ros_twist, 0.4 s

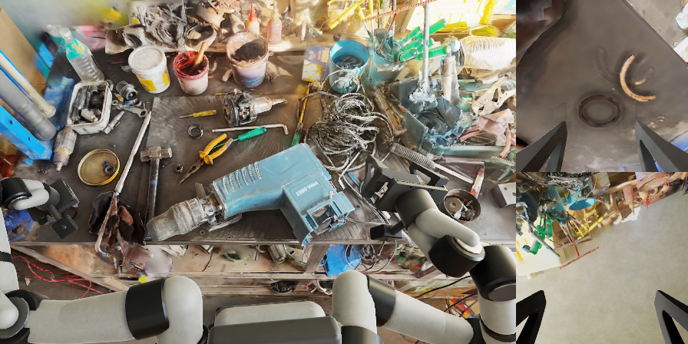R 269 -249 334, 94 0 -34, 10 95 28, 89. L 370 521 24, 8 7 -100, -57 82 1, 56. Camera -14 14 906, 45 -2 -89, -9 -100 -2

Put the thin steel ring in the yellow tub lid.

right_twist: {linear: {x: 0.000, y: 0.000, z: 0.000}, angular: {x: 0.00, y: 0.00, z: 0.00}}
right_gripper: {position: 0.089}
left_twist: {linear: {x: -0.001, y: 0.001, z: -0.030}, angular: {x: 0.00, y: 0.00, z: 0.00}}
left_gripper: {position: 0.057}
